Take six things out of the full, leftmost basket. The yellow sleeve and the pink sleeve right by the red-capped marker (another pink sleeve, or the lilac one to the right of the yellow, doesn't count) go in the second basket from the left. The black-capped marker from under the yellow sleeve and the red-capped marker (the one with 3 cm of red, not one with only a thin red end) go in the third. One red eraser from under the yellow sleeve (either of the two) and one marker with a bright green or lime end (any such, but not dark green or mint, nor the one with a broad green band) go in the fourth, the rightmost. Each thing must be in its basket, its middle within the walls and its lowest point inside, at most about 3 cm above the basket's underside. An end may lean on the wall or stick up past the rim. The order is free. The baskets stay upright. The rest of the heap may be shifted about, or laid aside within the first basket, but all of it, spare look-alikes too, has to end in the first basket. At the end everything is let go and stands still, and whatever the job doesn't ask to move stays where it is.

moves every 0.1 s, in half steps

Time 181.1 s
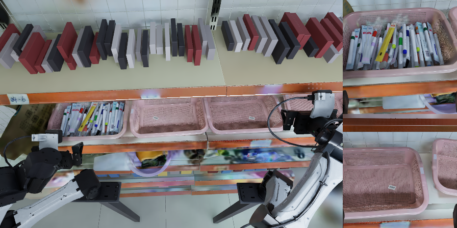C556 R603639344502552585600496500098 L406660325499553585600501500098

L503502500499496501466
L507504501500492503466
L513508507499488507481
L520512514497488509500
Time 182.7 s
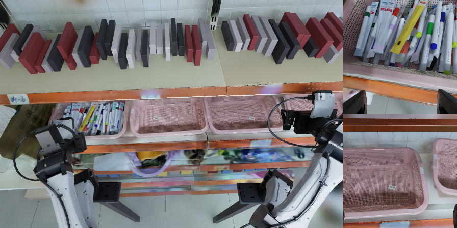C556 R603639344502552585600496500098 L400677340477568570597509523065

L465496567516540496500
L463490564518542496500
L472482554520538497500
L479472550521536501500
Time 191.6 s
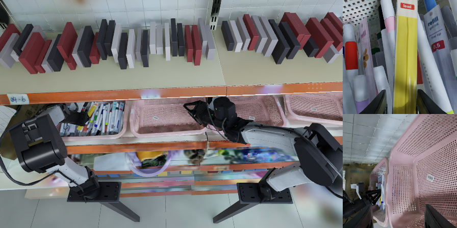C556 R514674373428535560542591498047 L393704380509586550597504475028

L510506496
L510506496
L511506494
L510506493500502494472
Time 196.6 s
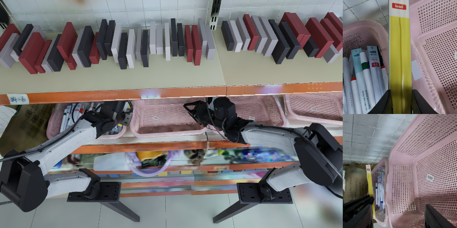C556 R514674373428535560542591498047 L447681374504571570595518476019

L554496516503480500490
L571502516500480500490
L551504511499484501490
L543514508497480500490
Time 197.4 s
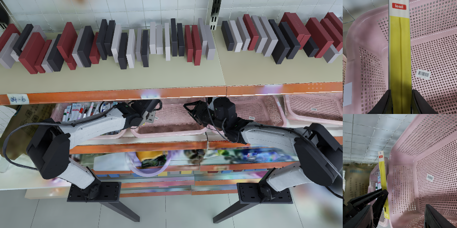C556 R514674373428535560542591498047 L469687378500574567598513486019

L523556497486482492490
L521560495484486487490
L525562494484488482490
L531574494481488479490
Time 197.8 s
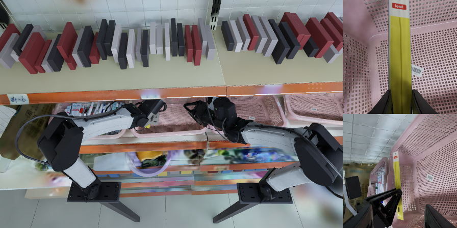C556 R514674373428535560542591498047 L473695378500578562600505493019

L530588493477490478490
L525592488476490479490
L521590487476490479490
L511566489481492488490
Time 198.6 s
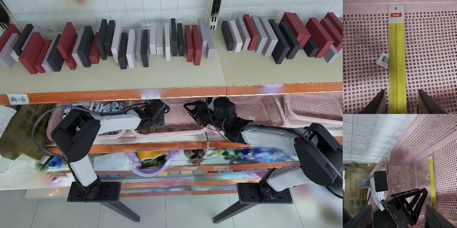C556 R514674373428535560542591498047 L479707377510583554599489498029

L486526489492498506500
L486524489492498506500
L489518492493500504500
L490512493496500504500
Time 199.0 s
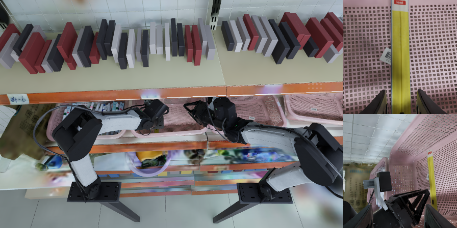C556 R514674373428535560542591498047 L478709377509585553600490499029

L494508494
L497504497
L491474492497500509500
L484444485496500513500
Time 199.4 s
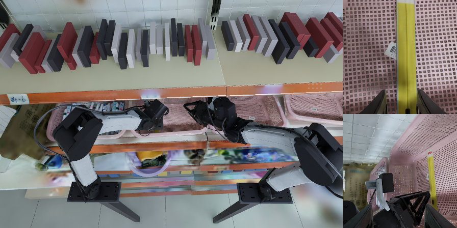C556 R514674373428535560542591498047 L477710376507586551600492499029

L470402479511500514500
L460362481531500514500
L429360478538502518500
L399384474536504526500
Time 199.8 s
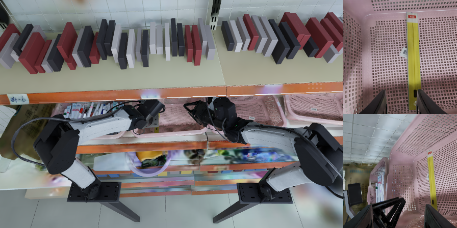C556 R514674373428535560542591498047 L473695372504582557600496499029

L382434480520502534482
L384462487510504535482
L391476494506504534490
L425482494503506525500
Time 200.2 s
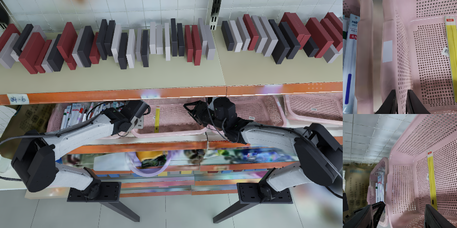C556 R514674373428535560542591498047 L454688369492578562599511499011

L431482497500506523500
L426484498497504523500
L408488497493502524500
L433488494496506518500
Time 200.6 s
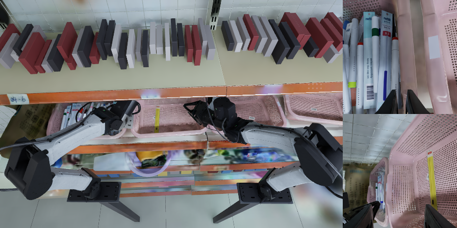C556 R514674373428535560542591498047 L441687369483579559598520501011

L438492495493506518500
L435498495489508517500
L418500495486506520500
L441498495490506513500
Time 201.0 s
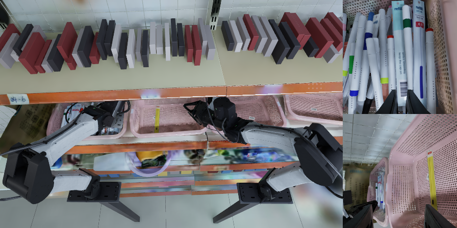C556 R514674373428535560542591498047 L429689369475581553596529501011

L445496494490508513500
L439498497489508514500
L422502497486506517500
L443498498489506514500
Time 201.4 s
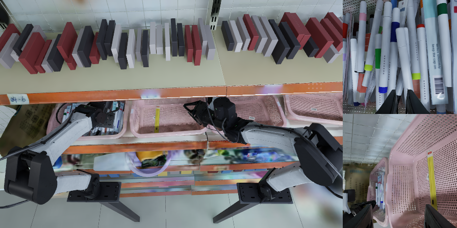C556 R514674373428535560542591498047 L419690368470583548594534500011

L446498498489510514500
L439500499487508516500
L421504501485506519500
L442502502489506514500
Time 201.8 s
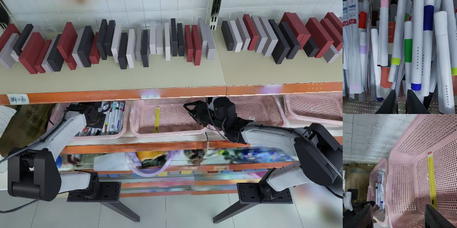C556 R514674373428535560542591498047 L406691367463584539591541498011

L446504506489508514500
L448502511490508513500
L442504513490506513500
L448500516493506513500
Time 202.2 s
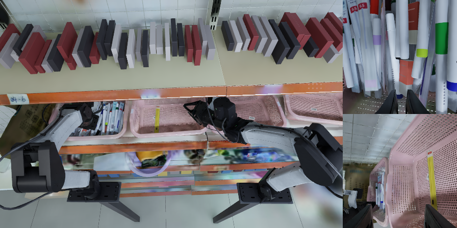C556 R514674373428535560542591498047 L397695365458585531589546494011

L466492520499508510500
L476492524503508508500
L481494526504506507500
L481496526504504504500
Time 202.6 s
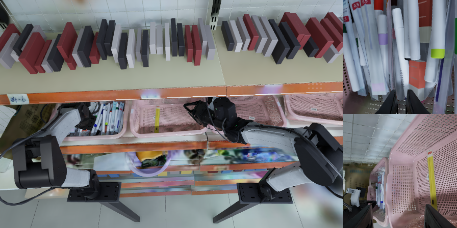C556 R514674373428535560542591498047 L393697366457585529588548491011

L482498524504502504500
L485496524504502504500
L486496526506502503500
L486496526506502503500
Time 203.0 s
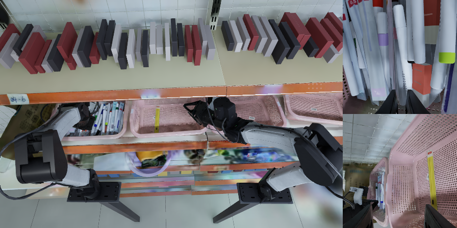C556 R514674373428535560542591498047 L391699367456586526587548490011

L488492524506502503500
L492488523509502503500
L495484523509502503500
L495480523509502503500
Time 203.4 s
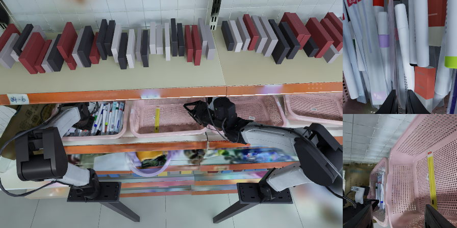C556 R514674373428535560542591498047 L390700367456586525587548490011

L496482521509502503500
L496482521509502503500
L496480521509502503500
L497480520509502503500
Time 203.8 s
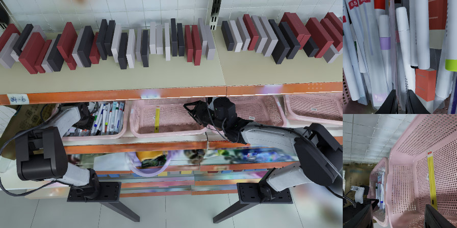C556 R514674373428535560542591498047 L390700368455586527587548491011

L497484514507502501500
L499490507
L499494501
L499496501
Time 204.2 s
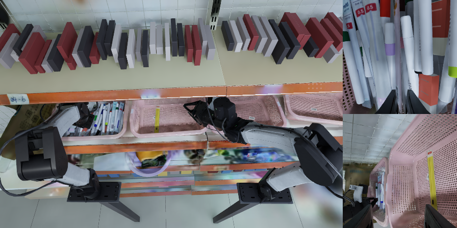C556 R514674373428535560542591498047 L390699369455585528587549491011

L501496501
L501496501
L501496501
hold
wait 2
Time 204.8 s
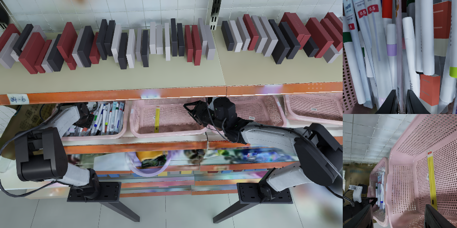C556 R514674373428535560542591498047 L390698370455585529587549491011

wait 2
L492514509
L482530516
L475546520
L472560520
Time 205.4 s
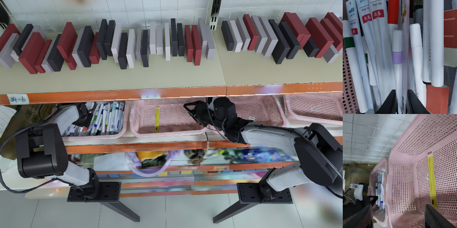C556 R514674373428535560542591498047 L387700372455584530587549493011

L479556513
L486550506
L493540499
L498532493
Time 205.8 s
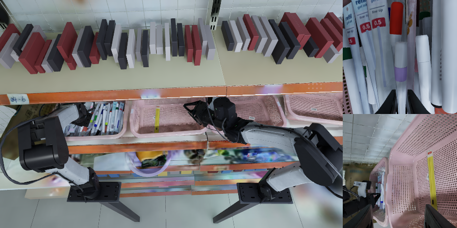C556 R514674373428535560542591498047 L384704375455583532586550493011

L501530487493502499500
L503530486493502499500
L503532483491502497500
L503530483491500497500
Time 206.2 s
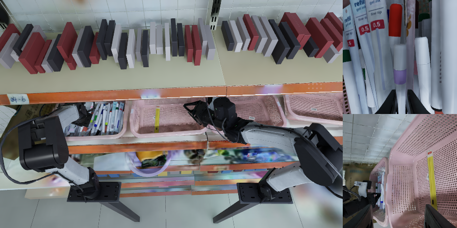C556 R514674373428535560542591498047 L384705375455583532586550492011

L501526484491500497489
L501516490494500500489
L500508494
L500504497
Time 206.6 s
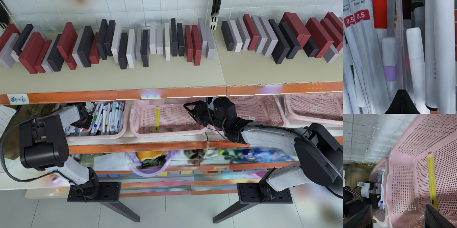C556 R514674373428535560542591498047 L384707374456584530587549491000

hold
hold
L506482494
L510462490
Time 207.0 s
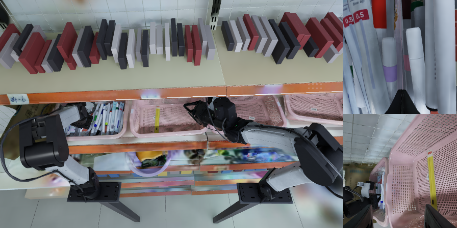C556 R514674373428535560542591498047 L384707374456585530587549491000

L524434478504502496500
L535404473511504491500
L546402481522506480500
L555420487526508467500
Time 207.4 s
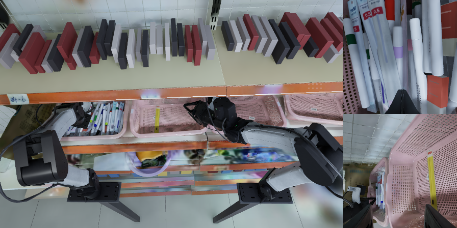C556 R514674373428535560542591498047 L388696370459584535588546491000

L561444489526510459500
L565454491526512456500
L559460491525510457500
L555468489522508460500
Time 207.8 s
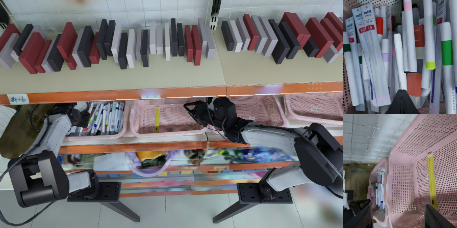C556 R514674373428535560542591498047 L395689368476584548594532491000

L541484492514506472500
L528492494507504482500
L520494497504502487500
L513494498503500491500
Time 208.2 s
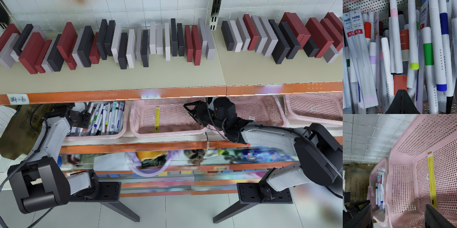C556 R514674373428535560542591498047 L399688368484585551596524490000

L510492498504500493500
L507492498503498494500
L506492497
L503492500
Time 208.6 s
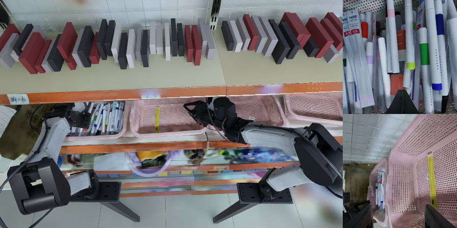C556 R514674373428535560542591498047 L400688367486585551597522490000

L501494501
L499496501
L500496503
L499494501
L499496501
L500496503
L499496504
L499496504
L499496504
L499496504
L480498495501494499528
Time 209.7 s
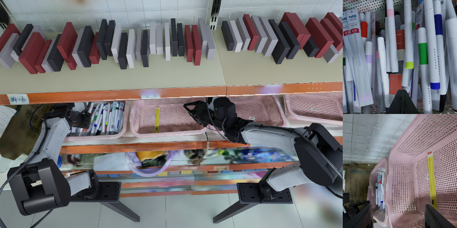C556 R514674373428535560542591498047 L400688367486585551597521491004

L462500488501486499528
L442504480499478496520
L442506477497478497500
L449506478496482496500
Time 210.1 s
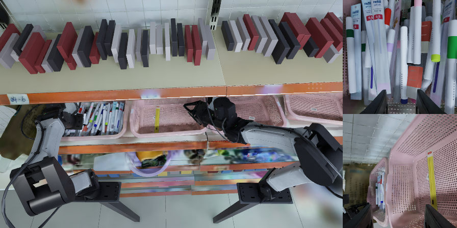C556 R514674373428535560542591498047 L391688364481585549598520503028

L469506486496490496500
L477514495493494496500
L483522497489496494500
L482526499489494494500
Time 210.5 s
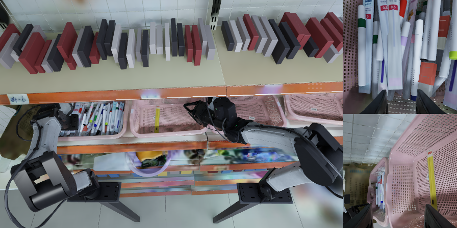C556 R514674373428535560542591498047 L386689363479587545598518510028

L482522499489494494500
L487516499491496497500
L492514500491498497500
L494518500490500499500
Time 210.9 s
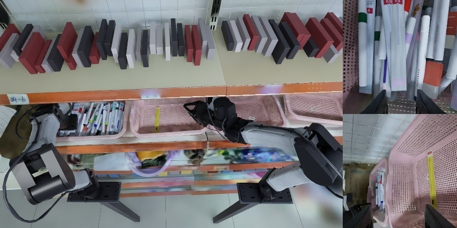C556 R514674373428535560542591498047 L384691363480589542598517511028

L493522502489498497500
L493524502486498497500
L494518500489498497500
L496512499492498500500
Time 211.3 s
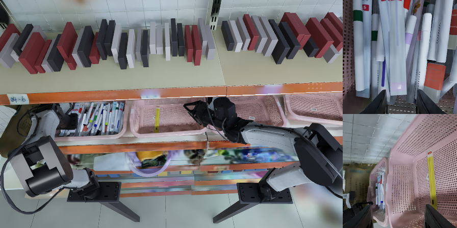C556 R514674373428535560542591498047 L383694364481591538598516511028

L499508496
L500508494
L499508496
L497508494
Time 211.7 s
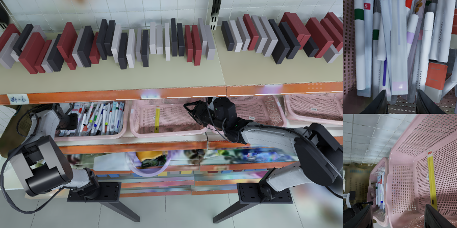C556 R514674373428535560542591498047 L383694364481591537598516511028

L499506496
L500504497
hold
hold
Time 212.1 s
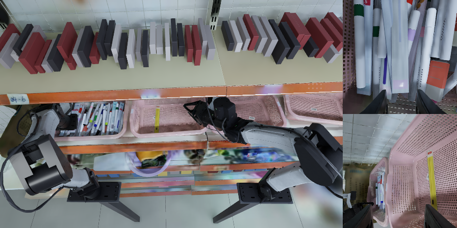C556 R514674373428535560542591498047 L383694364480591536598517512028

hold
L500508503497500506500
L500518506493500513500
L499528510490498519500
L494534511490496524500
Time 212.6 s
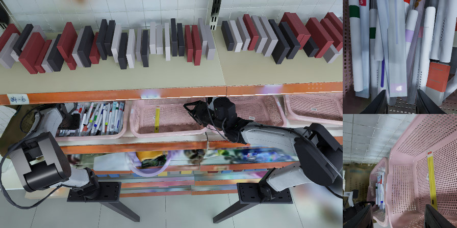C556 R514674373428535560542591498047 L383696365477592533597521510028

L483548512493494521500
L476560510496494516500
L475556509497496509500
L479542510501498504500
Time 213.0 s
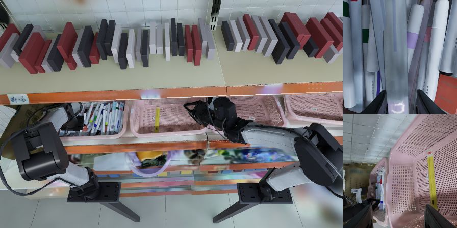C556 R514674373428535560542591498047 L382704367470591528595528510028

L486522509504500504500
L490514502
L494512494
L497514492
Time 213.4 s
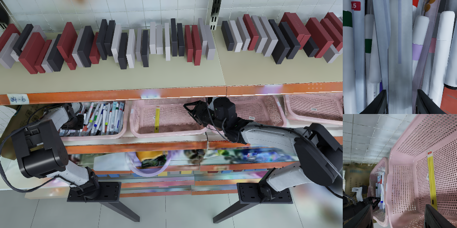C556 R514674373428535560542591498047 L381705369469590530595529511028

L496514490
L497514489
L498512490497500500472
L500508494499500501472
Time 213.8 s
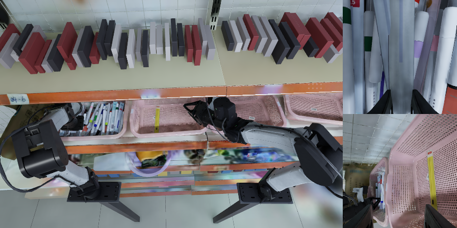C556 R514674373428535560542591498047 L380706369469590531595529511020

L500506494497500500481
L500506494497500500481
L500504494497500500481
L503484489
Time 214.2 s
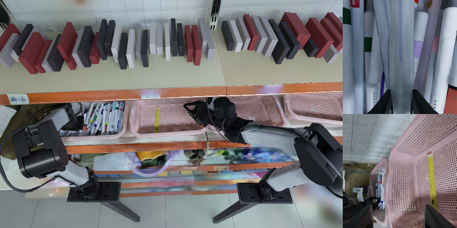C556 R514674373428535560542591498047 L380706369468590531595530511020

L505464486
L484440476510502493490
L460418472522506488490
L450412485531508483490
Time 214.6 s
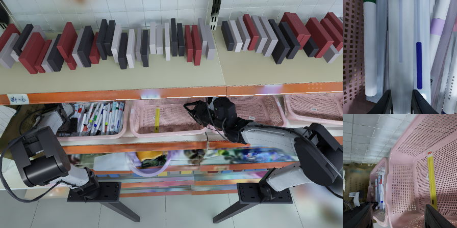C556 R514674373428535560542591498047 L377702363469590530595528514020

L467418502531514477490
L495442520524518481490
L513460524517518486490
L520472522511514491490
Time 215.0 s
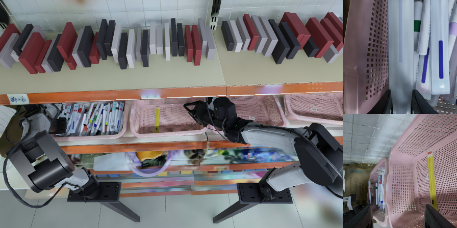C556 R514674373428535560542591498047 L371696361477589538597519515020

L516472521511510494490
L509470523511508497490
L506470523511506500490
L503472520510504501490
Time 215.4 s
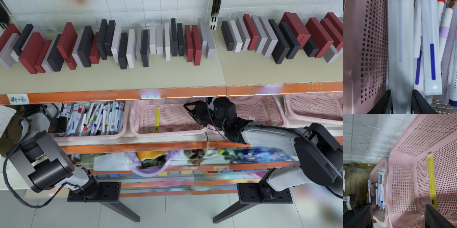C556 R514674373428535560542591498047 L372694362480589541598516512020

L502480513507502501490
L500488506
L500494503
hold
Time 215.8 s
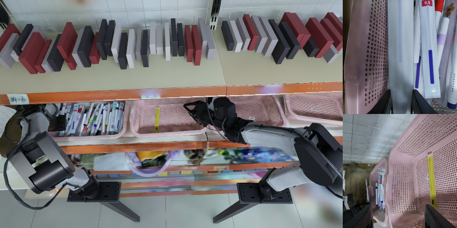C556 R514674373428535560542591498047 L372692363480588543598516512019

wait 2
L500504503499504496490
L501508504497508492490
L499528510491510489490
L497556511486510489490
L494570509483504492490
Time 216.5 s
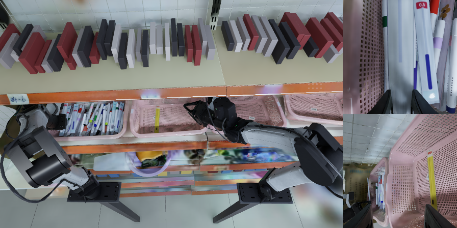C556 R514674373428535560542591498047 L372695365486590541599512507019

L493568507484498499490
L492544506492498503490
L492530503494496503490
L494522494496496501514
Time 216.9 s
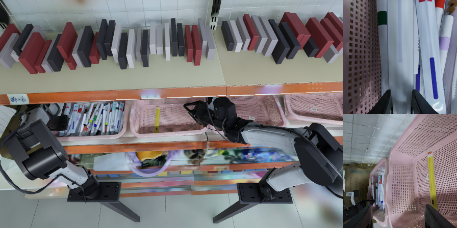C556 R514674373428535560542591498047 L371699367486591539599513507020

L497524492494496500509
L498524490494496500508
L498524490493496499500
L501524490493496499500
